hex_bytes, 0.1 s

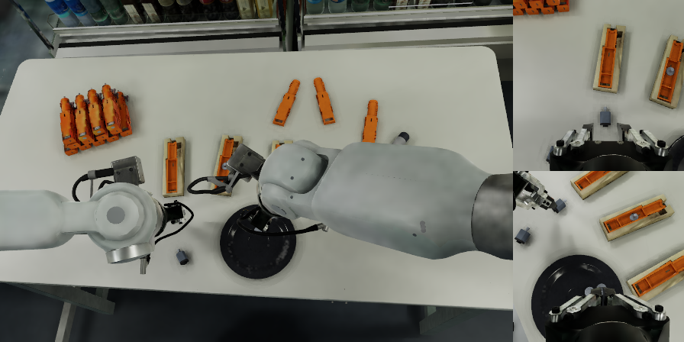R -104 816 297, -29 94 18, 54 1 84, 5. L -285 824 303, -8 94 34, 98 0 21, 36. Camera 872, -12 90 43, 99 13 0

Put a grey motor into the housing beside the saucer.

83288A7FF77480A976FFF8047F97FA800800800996
